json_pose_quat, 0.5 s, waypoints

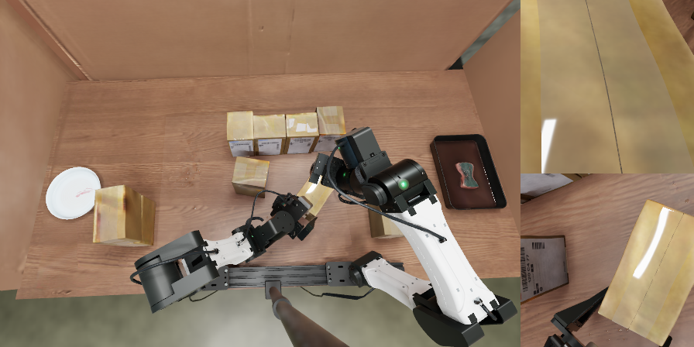R 240 -130 275, 37 18 -91, -26 -92 -29, 93. L 196 -87 77, 51 -70 -50, -77 -63 11, 93. Camera 34 43 908, 32 0 -95, -3 -100 -1
{"right": {"position": [0.240, -0.130, 0.275], "rotation": [0.121, -0.965, 0.157, -0.173], "gripper": 0.093}, "left": {"position": [0.196, -0.087, 0.077], "rotation": [0.255, 0.793, -0.347, 0.430], "gripper": 0.093}}

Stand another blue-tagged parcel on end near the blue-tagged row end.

{"right": {"gripper": 0.094}, "left": {"position": [0.222, -0.108, 0.082], "rotation": [0.159, 0.822, -0.288, 0.464]}}
